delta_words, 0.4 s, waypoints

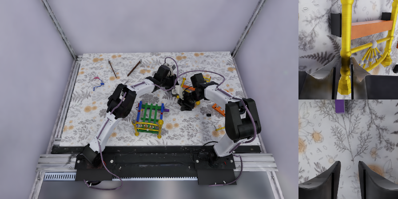R 172 890 472, -60 80 8, 16 2 99, 26. L 174 924 618, 78 55 30, 63 -70 -34, 14. Camera 949, -2 86 51, 100 2 0

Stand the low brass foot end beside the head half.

R right 0 open 3 L up 2 near 1 tipaway 0 close 14
